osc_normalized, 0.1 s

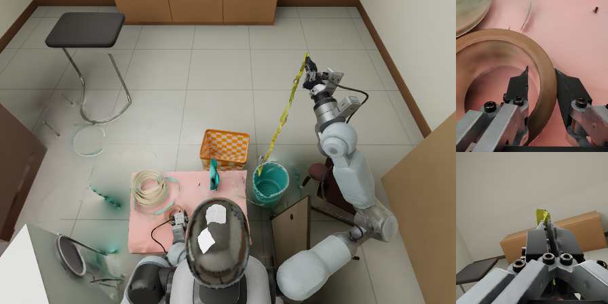R 614 -273 1237, 96 19 19, 25 -91 -33, 3. L 369 221 493, 83 14 -55, 17 -98 1, 22. Camera -87 -21 1756, 55 0 -84, 1 -100 0

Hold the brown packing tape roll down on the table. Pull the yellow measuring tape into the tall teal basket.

[0.000, 0.000, 0.000, 0.000, 0.000, 0.000, 1.00, 0.000, 0.000, 0.000, 0.000, 0.000, 0.000, 1.00]
